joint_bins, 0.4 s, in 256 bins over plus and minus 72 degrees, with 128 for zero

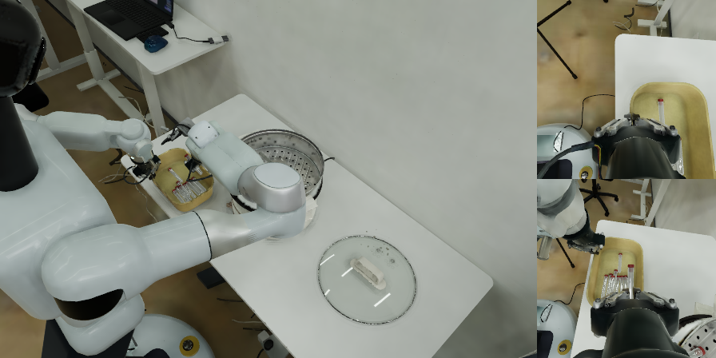R joints 22 77 -76 90 64 -39 -10, 432 202 163, 12 53 -84, 99 0 14, 10. L joints 54 -32 6 -115 -127 -43 -83, 336 350 47, 15 25 -96, 99 -2 15, 4. Camera 6 -626 1153, 43 49 -76, 75 -67 0

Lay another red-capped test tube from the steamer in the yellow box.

115 143 118 105 132 137 131 0 128 128 128 128 128 128 128 0
